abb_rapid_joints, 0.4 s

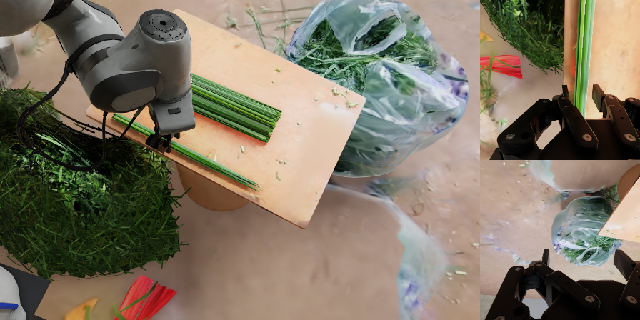R joints -3 -62 -6 -160 -2 126 -7, 353 -432 395, 48 0 -88, -3 100 -2, 87. L joints 11 18 -33 -142 24 155 57, 417 176 31, -1 -1 -100, 99 -17 -1, 37. Camera 1 -11 854, 46 3 -89, 29 -95 11
T_ROB_R: MoveAbsJ [-3.3,-62.4,-5.7,-160.4,-2.2,126.5,-7.2], vmax, fine, tool0;
T_ROB_R: g_MoveTo 87.2;
T_ROB_L: MoveAbsJ [10.9,18.3,-33.2,-142.3,23.7,155.1,57.5], vmax, fine, tool0;
T_ROB_L: g_MoveTo 36.9;

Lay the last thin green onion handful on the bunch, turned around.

T_ROB_L: MoveAbsJ [8.2,21.0,-29.9,-141.5,27.6,157.0,54.0], vmax, fine, tool0;
T_ROB_L: g_MoveTo 0.4;
